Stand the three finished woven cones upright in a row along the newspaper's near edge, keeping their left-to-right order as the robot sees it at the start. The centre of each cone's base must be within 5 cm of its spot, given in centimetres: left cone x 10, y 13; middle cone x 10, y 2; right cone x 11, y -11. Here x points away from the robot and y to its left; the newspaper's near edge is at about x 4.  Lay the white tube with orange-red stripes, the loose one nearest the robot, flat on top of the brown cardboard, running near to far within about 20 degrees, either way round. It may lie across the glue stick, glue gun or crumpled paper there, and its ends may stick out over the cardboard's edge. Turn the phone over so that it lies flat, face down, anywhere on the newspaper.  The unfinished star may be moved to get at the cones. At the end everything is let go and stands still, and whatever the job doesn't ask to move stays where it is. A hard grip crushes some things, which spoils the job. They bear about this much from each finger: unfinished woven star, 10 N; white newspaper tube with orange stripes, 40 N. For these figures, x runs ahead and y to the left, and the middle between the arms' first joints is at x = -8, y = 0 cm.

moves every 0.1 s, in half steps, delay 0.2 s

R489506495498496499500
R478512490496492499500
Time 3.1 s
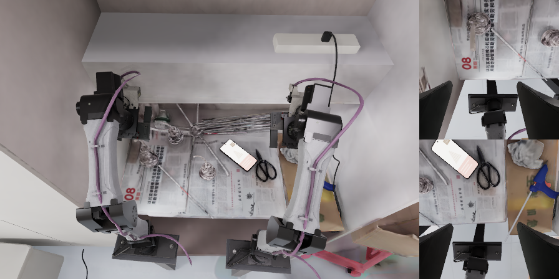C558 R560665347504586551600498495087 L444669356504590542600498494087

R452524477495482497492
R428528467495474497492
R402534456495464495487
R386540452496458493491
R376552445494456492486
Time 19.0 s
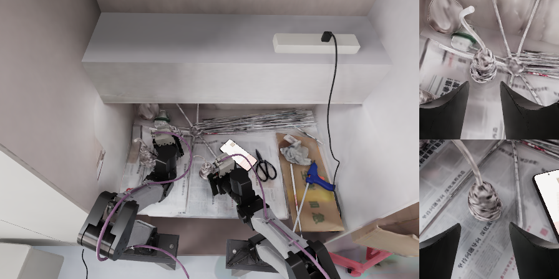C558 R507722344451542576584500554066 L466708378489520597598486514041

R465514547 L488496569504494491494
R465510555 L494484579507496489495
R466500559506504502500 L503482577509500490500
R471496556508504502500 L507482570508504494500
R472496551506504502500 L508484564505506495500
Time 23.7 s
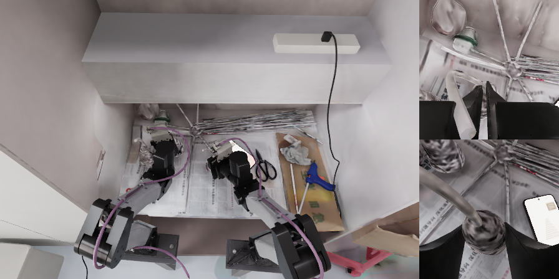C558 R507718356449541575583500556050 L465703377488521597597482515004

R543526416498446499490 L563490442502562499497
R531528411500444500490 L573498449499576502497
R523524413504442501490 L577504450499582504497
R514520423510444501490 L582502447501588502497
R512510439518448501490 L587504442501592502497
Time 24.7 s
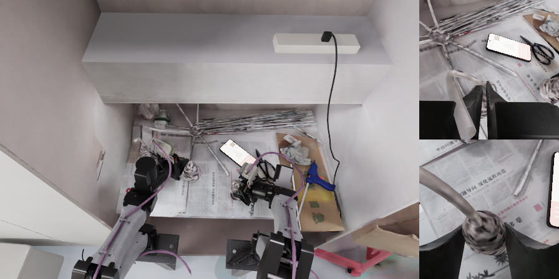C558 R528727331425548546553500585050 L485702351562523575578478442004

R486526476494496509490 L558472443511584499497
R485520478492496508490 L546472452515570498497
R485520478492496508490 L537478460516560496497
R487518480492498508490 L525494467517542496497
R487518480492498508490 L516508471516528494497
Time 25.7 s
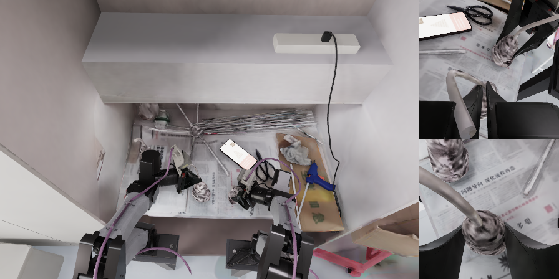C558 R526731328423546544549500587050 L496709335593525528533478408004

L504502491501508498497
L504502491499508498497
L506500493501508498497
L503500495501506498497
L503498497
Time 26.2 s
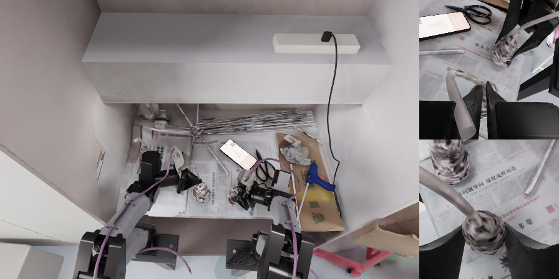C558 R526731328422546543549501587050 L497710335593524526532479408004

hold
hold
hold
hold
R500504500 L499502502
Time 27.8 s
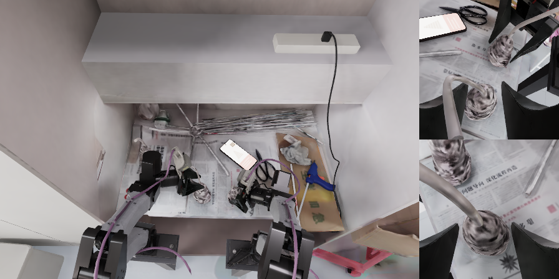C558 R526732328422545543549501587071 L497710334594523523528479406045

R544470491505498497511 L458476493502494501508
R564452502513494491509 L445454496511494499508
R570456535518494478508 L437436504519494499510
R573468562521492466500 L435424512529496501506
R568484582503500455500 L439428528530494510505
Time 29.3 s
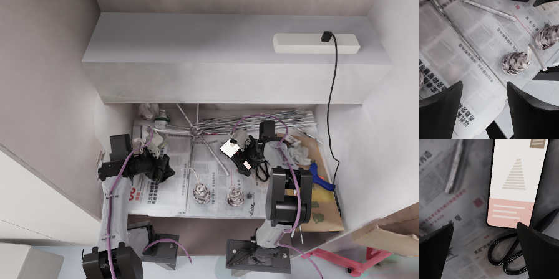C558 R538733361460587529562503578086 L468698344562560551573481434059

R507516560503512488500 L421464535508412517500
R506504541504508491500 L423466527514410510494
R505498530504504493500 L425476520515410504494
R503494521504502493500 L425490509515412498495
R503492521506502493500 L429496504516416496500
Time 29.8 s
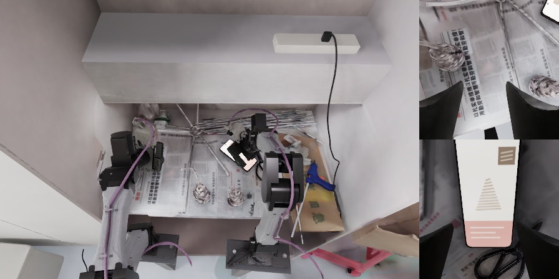C558 R538739371468590530569500572086 L456693352523562575597494475056

R503494521503502495500 L435494502518426494500
R501494519503502495500 L442492499518434494500
R502496515 L451492498514448495500
R502498507 L461492498511458497500
R501498504 L472492497508472500500
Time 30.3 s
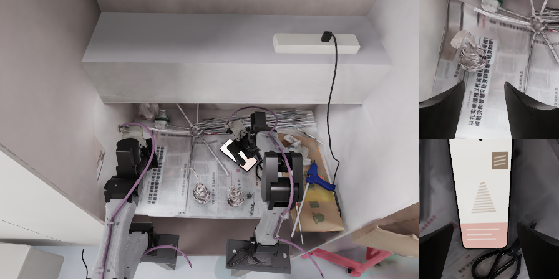C558 R538738373470590532569498572086 L447693354491553585599492515053

L478492496506480500500
L483490495504486501500
L486490496504490501500
L488490497504492501500
L490490497504492501500
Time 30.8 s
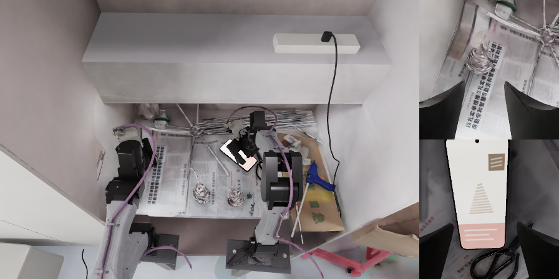C558 R539738374471590532570497572086 L444693354482551584596491526053

L492492498504494501500
L494494498
L498496499
hold
hold
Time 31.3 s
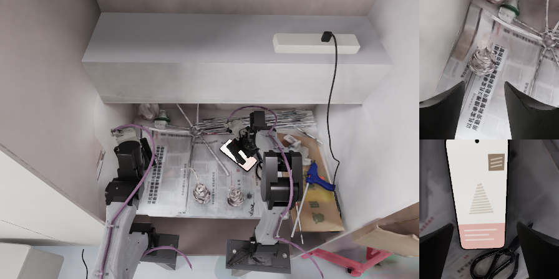C558 R539738374471590532570497572086 L443692353479549584595491529053

hold
R500504494498498499500 L499504512
R497508489496496501500 L494510521
R497512489494496500500 L490524539498500501492
R498516491494496500500 L487540550494502500492
R497518495 L483550551490502499495
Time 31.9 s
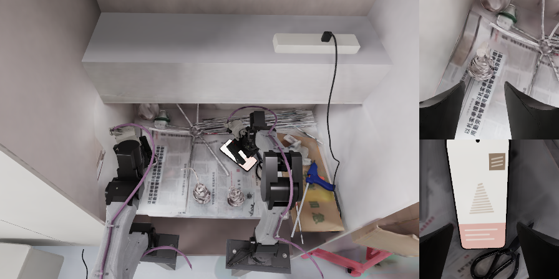C558 R539738373471591531570497572086 L443689356478545587595489529051

R499518498 L484550545490502499500
R498516499498496499500 L488540538494504500500
R498518499 L489534534496504501500
R498516499 L490534524493504502500
R499510502500496500500 L491530520493504502500
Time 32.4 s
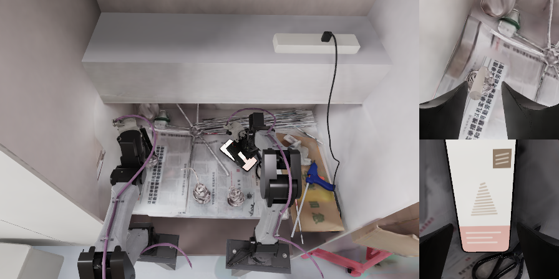C558 R538741372471592528570500572086 L440696367477547585595489531045

R500506500 L491522510494504500481
R500506500 L493518502494502500481
L496512501496502501489
L496512499
L496512499
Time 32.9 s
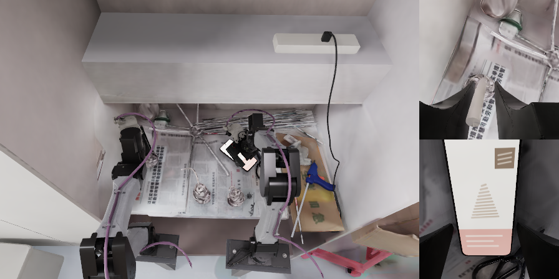C558 R538743372471592527570501572086 L439699370478548585595490531026

L496510499
R500502500502498501460 L496510499498502501475
R500502500499498502460 L498508499498502499475
R499502498499500502460 L498506499498502499490
R499502498499500502460 L500504500
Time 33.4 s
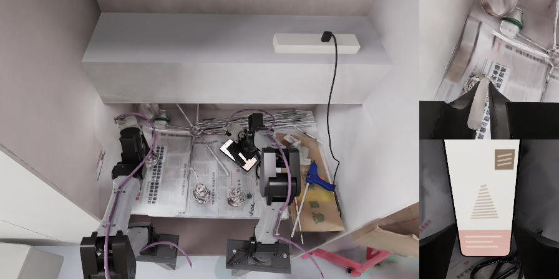C558 R538743372471592527569500573076 L439700370478549585595491530007

R499502498499500502460
hold
R499486498 L503494497
R499472496 L506486493
R499448481 L512470487
R498424468 L515450481
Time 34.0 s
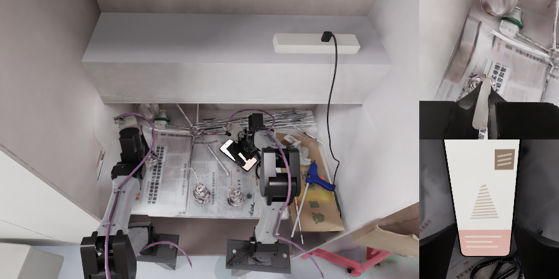C558 R538743372471592527568500573076 L439700371479549585595491530004

R500416469506500500490 L516444486
R500418477513500499490 L516440494508498500497
R498442483511502499490 L509440504513498499497
R498466485 L504440507515496500497
R499478489 L504442509516496500497
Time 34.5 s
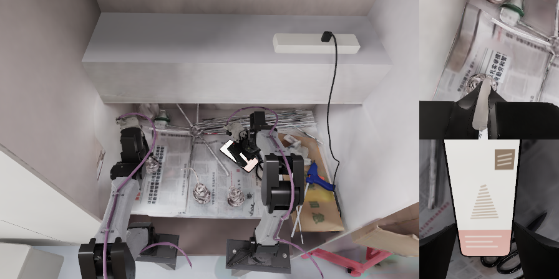C558 R538734367470592525568502573076 L441700366480555581596493529004

R498478491 L504446509515496500497
R500476494 L504446509515496500497
R500476494 L504446509515496500497
R499478496 L502456507515498500497
R501486498 L499476504508498500497
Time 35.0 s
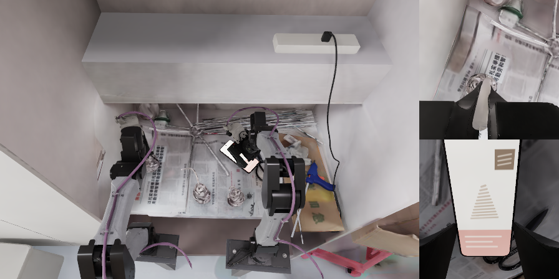C558 R538733366470592526568501574076 L441697367479553582595493529004

R501496496 L499492502
R503502497 L501498502
hold
hold
hold
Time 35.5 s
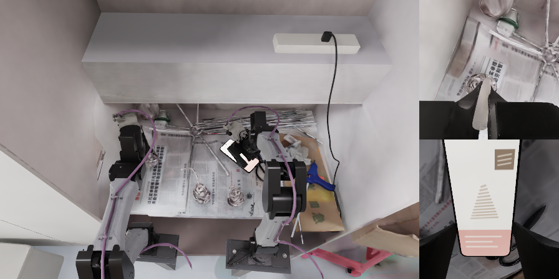C558 R538731365471592527568500573076 L441693367478549584595491530004

hold
R496496501499504504490 L505500497500506500497
R494494500500508508490 L512498493500510500497
R485486500500518516490 L525496482501524498497
R477480500501526527490 L539496471500536500497
R466472504500540539490 L557498455498552499497
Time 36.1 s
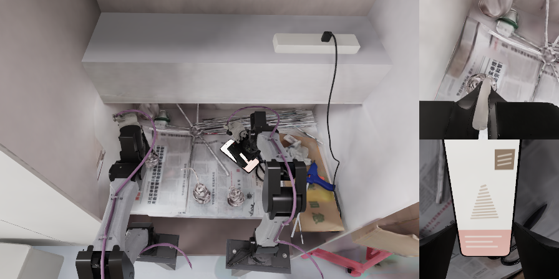C558 R538731365471592527570501571076 L442692367479549585595491529004

R458468503500550548490 L568506445496564501497
R450464501496556557490 L577514435495574503497
R451462500492558564490 L582518430495580503497
R449458499486558569490 L584528425493586502497
R449456499481556574490 L580532422494588500497
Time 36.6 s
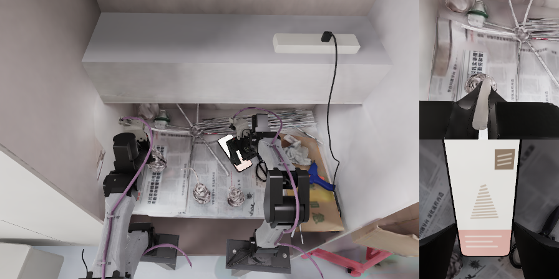C558 R530725365460583539584516552076 L452687358507547588599490497004

R444454500478552577490 L576532423496586501497
R444452502475548578490 L573526424501584498497
R444452500471542581490 L565524432504574499497
R444450500466536582490 L555524440507564498497
R446448500462532583490 L538534450507546498497
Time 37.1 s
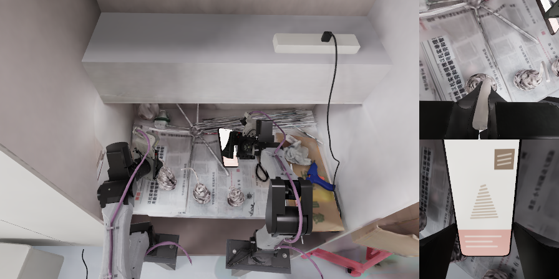C558 R520717368444566551582554520076 L464692343546553572587488453004

R446444500459526585490 L523548458505530495497
R446444500453520585490 L514554469502518494497
R445448498449514584490 L512552476497512495497
R444458500442506580490 L510538484495508495497
R447472499435500576490 L507528487495506495497
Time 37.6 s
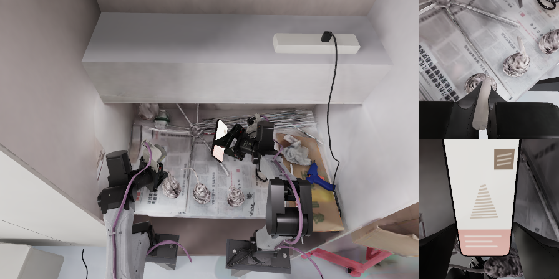C558 R510704372427539557544590495076 L469696335560550563575492435004

R449482497437494566490 L507524489496506493497
R455484497444492558490 L507522489496506493497
R468492498454492544490 L507524489496506493497
R478500496460494533490 L509524490495506495497
R488508497472496520490 L506516491497504495497
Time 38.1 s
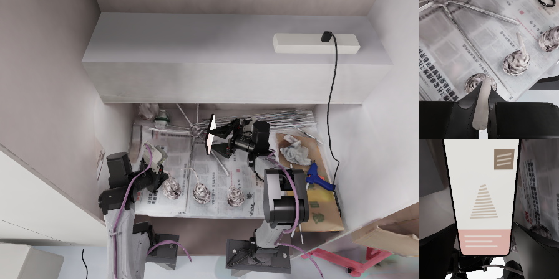C558 R502696374416522550509596473076 L469697335560550562575492434004

R494514498480496511490 L505508495
R496516499488496505490 L503504497
R496518501493496504490
R496518501495496503490
R498518501
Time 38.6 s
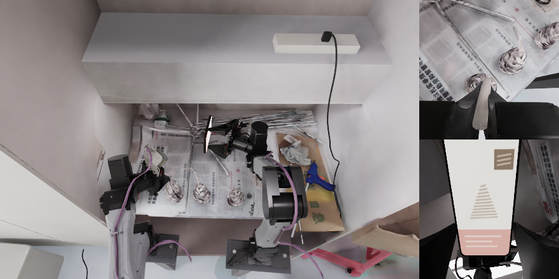C558 R501694374414519547499592461076 L470700334563549560573489433004

R498516499
R498506499
hold
hold
hold
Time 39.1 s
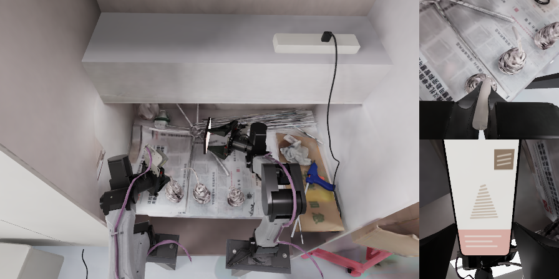C558 R501697374413519545498591458076 L470700333563549560573489433004

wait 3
L498500501500500500540
L498500501500500500540
L500500500500500500528
hold
hold
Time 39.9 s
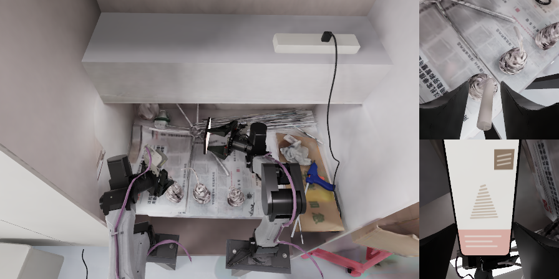C558 R501697374413519545498591459076 L470700334563549560573489433043

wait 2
L499486498
L495474495
L488440491502500501508
L479402494508502502508
L476384498512502503510
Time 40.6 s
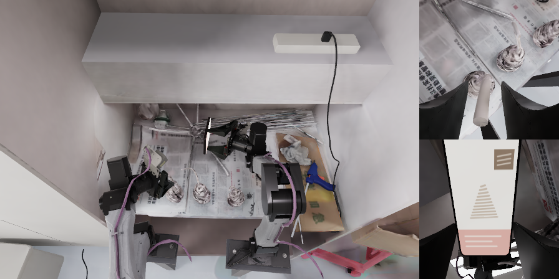C558 R501697374413519545498591459076 L469700332563551559574486434046

L477384502514504504506
L485408511509504496506
L491430520505502489500
L502466533492496475500
L510486542484490467500
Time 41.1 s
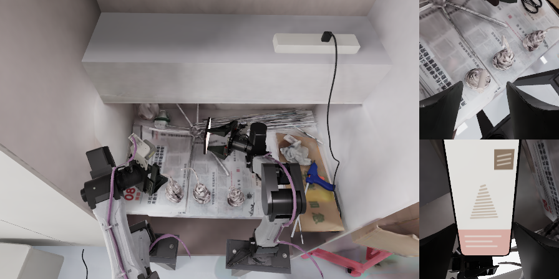C558 R501697374413519545498591459076 L465682330563550559575483436059

L520502549469484453500
L531520547454482438500
L539534547440482429505
L544536546431484424505
L548534546426486425506
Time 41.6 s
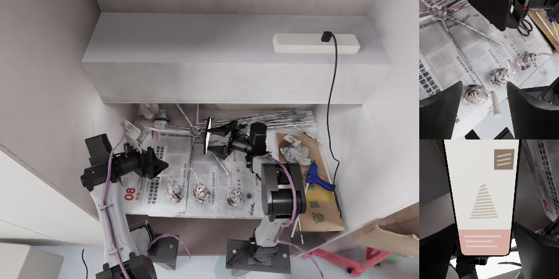C558 R501697374413519545498591459076 L465681343568542560573463443061

L550530548424488427500
L551530550420492427506
L552532555417494431505
L553532559414496434508
L554532564411498436505
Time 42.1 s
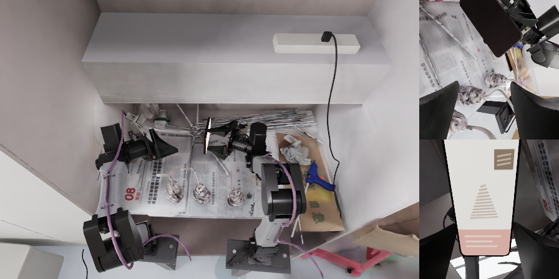C558 R501697374413519545498591459076 L471690358580531552552420469070

L553530567410502439508
L552528569409504443506
L544514567421504453508
L539500564433504462500
L529492549449504472500
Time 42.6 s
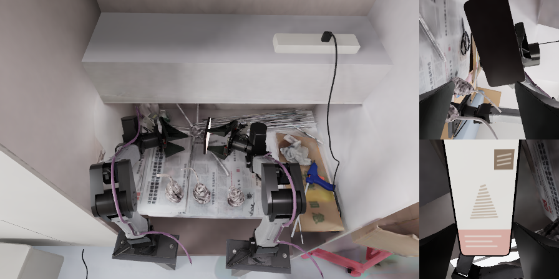C558 R501697374413519545498591459076 L480701373589523539519403512082

L523492539462504478500
L514490524477502486500
L511490515484502492500
L507490512491502496500
L507490512
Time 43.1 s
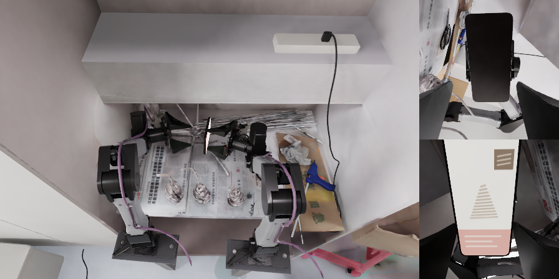C558 R501697374413519545498591459076 L484703381593518533505407537086

L507492512
L508494510
L506496508
L503500503
hold
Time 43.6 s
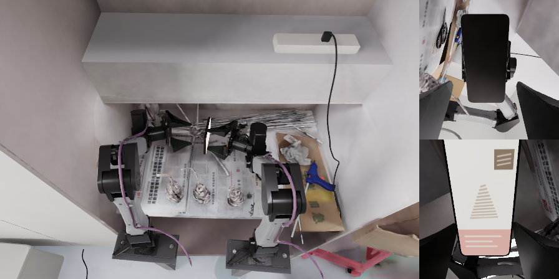C558 R501697374413519545498591459076 L484702382593517532504408539086

hold
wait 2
L513502505
L525506508498502499500
L547512516
L562516524496500501500
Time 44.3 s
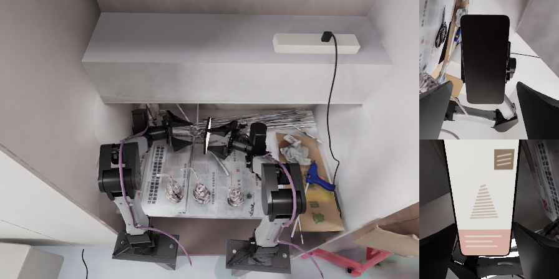C558 R501697374413519545498591459076 L486702382594517531504408540086

L561516528494496500500
L555514529492494500500
L536510528494492500500
L525508525493490502500
L510504519498490501500
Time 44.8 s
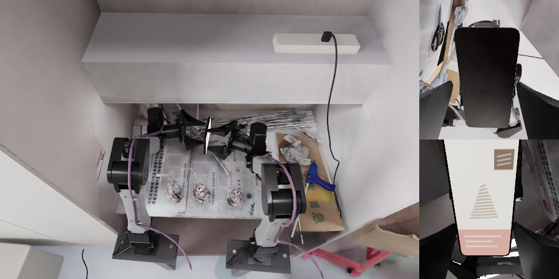C558 R501697374413519545498591459076 L499705385595516526505409540086

L502502515499492502500
L499502512501492502460
L497504512501494502460
L498506508501494502460
L498506508501494502460
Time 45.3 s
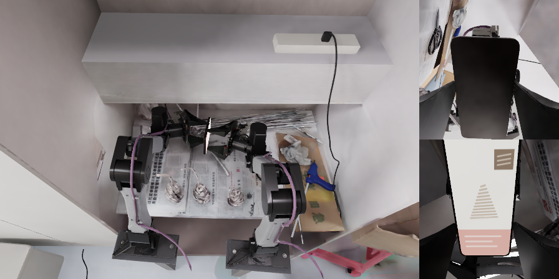C558 R501697374413519545498591458076 L501705386595517527504409542076

L498506508501494502460
L498504508
L498504506
L498506506
L499504504
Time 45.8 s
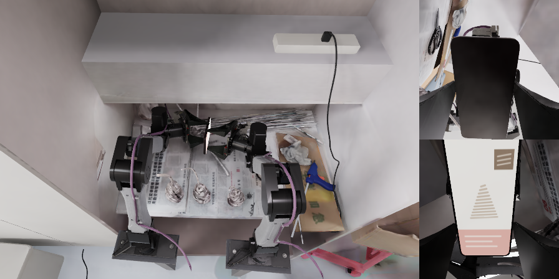C558 R501697374413519545498591459076 L501704386595517527504409541076

L499506504
L499506504
L499504502
L498504501
R499500496 L498504501
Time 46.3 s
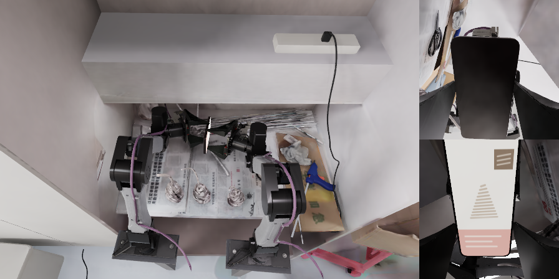C558 R501697375413519546498591459076 L501704387595517528504409541076

R499500496 L498504499
R499500496 L498504499
R499500496 L498504499
R499500496 L498504499
R499500496 L498504499
R499500496 L498504499
R499498496
R499498496
R499498496
R499498496500498500514
R499498496500498500512
R499498496500498500511
R503500505 L504486491501508496490
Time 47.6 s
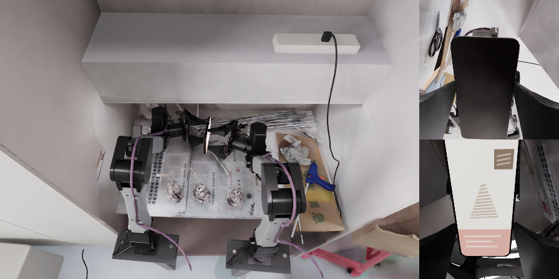C558 R500697373412518544499591459086 L500707388592520533504409542076

R504502507 L505484487502512494490
R504502509501506498500 L503484488502512494490
R504500509 L503484488502510494490
R515500506 L490484491501510496490
R528500503 L476486496501508496490
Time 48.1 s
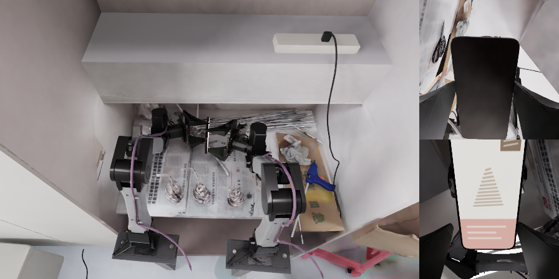C558 R500697373411518543499591459087 L500707388592520533504409542076

R557498496502506499500 L455496499510500509490
R583496491502508499500 L435506502520492518490
R604496488505516497500 L419516502536486536490
R599504478504516499500 L413514500549482550490
R575514474501514498500 L411518500558484565490
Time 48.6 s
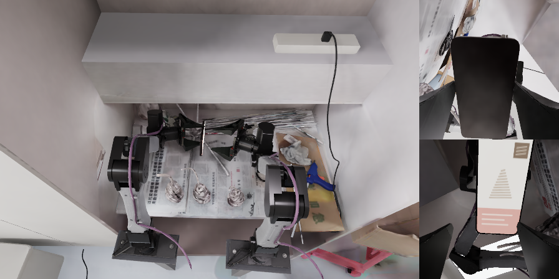C558 R511694374414518548496591459087 L492712386591527532509413548076

R554520477496510499500 L409526499559486575490
R528520480 L410538497551492583490
R515520483 L410544497545496588490
R506522485 L413542500540502591490
R506522485 L413540500534506593490
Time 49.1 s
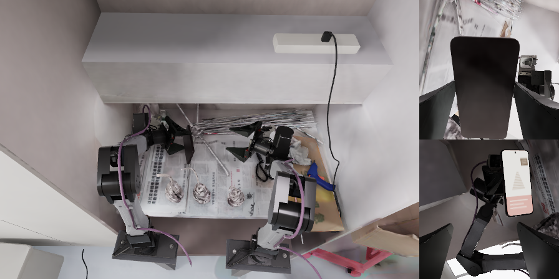C558 R521693372418518555494592461087 L479718384574550545539413531076

R505522487 L418536499525512593490
R505522487 L421530502523518593490
R504516491 L425520509520524592490
R503510495 L432508515518530591490
R503506497 L437500519515532586490
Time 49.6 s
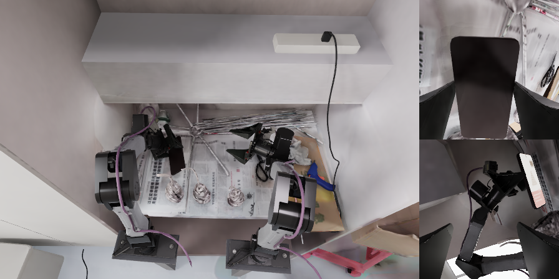C558 R522695371418519554494592460087 L466730378545578544580443519076

R501504498 L440500517510532581490
L446502517507526570490
L450506516505522561490
L459524514502514546490
L468538512502508533490
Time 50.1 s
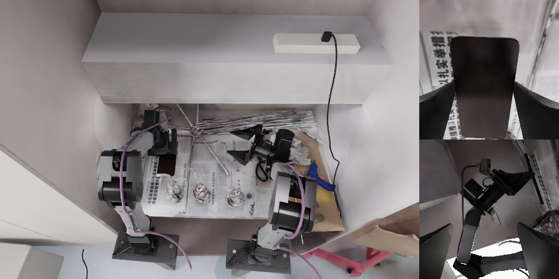C558 R522695370418519554494591460087 L460734377516590540599484498076

L476534512505502522490
L483530504502500517490
L486522492499500512490
L487516493497500512490
L489510493499500510490
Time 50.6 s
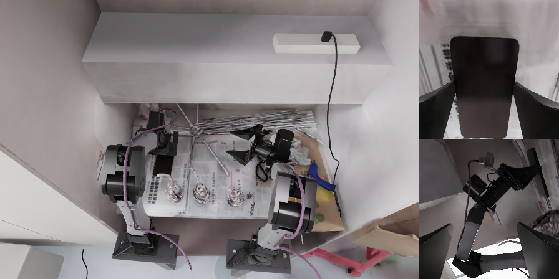C558 R522695370418519554494591460087 L457740380507591540600496492076

L489506495499500510490
L489506495499498510490
L489506495499498510490
L491506496500498508490
L493504496
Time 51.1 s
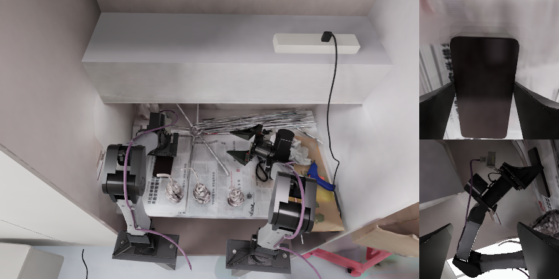C558 R522695370418519554494591460087 L456741379505591540600498492076

L495504497
L495504497
L495504495
L497502495
L497502495
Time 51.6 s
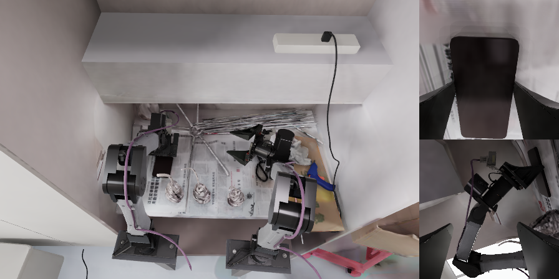C558 R522695370418519554494591460087 L456741379503591541600501492076

L497502495
L497502495
L499502496
L499502496498500499514
L499502496498500499512
L499502496498500499511
L499502496
L501502496
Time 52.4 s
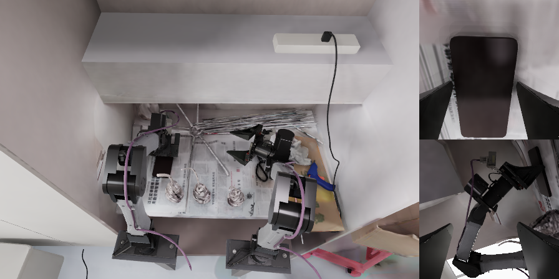C558 R522695370418519554494591460087 L456741379503591541600501492086

hold
L501490496
L502478494
L499452487
L498426483
L494404484511500499500
L491392485517500498500
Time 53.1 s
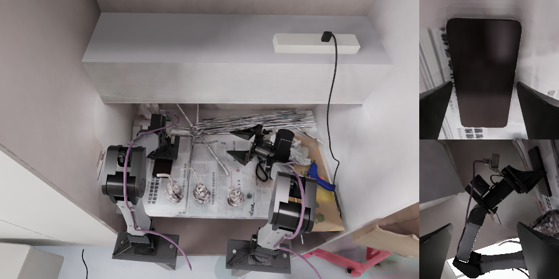C558 R522695370418519554494591460087 L456741374502594534600501492087

L492410492517500498500
L492432498515500498500
L495456505511500497500
L497470510509500498500
L498474514509500496500
